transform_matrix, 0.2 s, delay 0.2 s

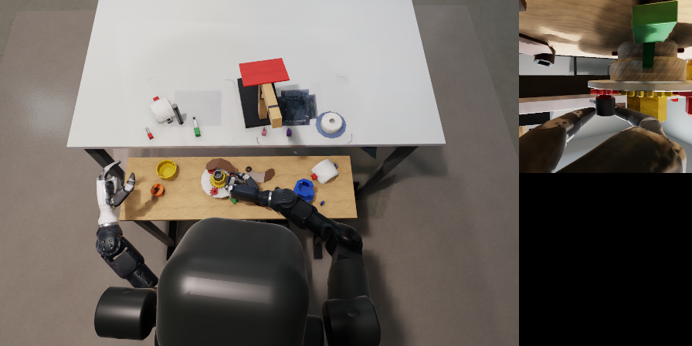R 443 69 -19, 85 47 -23, -48 88 0, 18, tips -1 92 168, 6 135 172, -6 102 117, -26 105 118, -44 107 116. L 385 370 144, 78 -59 22, 57 81 14, 46, tips -6 73 182, -5 140 187, 9 98 122, 27 101 123, 45 104 119. Camera 12 -37 1085, 37 1 -93, 4 -100 0
right matrix: -0.207 -0.480 0.853 0.443 -0.109 0.877 0.467 0.069 -0.972 0.004 -0.234 -0.019; gripper: 0.018; thumb: -0.001 0.092 0.168; index: 0.006 0.135 0.172; middle: -0.006 0.102 0.117; ring: -0.026 0.105 0.118; little: -0.044 0.107 0.116
left matrix: 0.258 0.568 0.781 0.385 -0.012 0.810 -0.586 0.370 -0.966 0.142 0.216 0.144; gripper: 0.046; thumb: -0.006 0.073 0.182; index: -0.005 0.140 0.187; middle: 0.009 0.098 0.122; ring: 0.027 0.101 0.123; little: 0.045 0.104 0.119

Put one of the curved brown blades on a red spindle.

right matrix: -0.204 -0.482 0.852 0.442 -0.108 0.876 0.469 0.070 -0.973 0.004 -0.231 -0.023; gripper: 0.000
left matrix: 0.258 0.568 0.781 0.385 -0.010 0.810 -0.586 0.370 -0.966 0.144 0.215 0.144; gripper: 0.052; index: -0.005 0.139 0.187
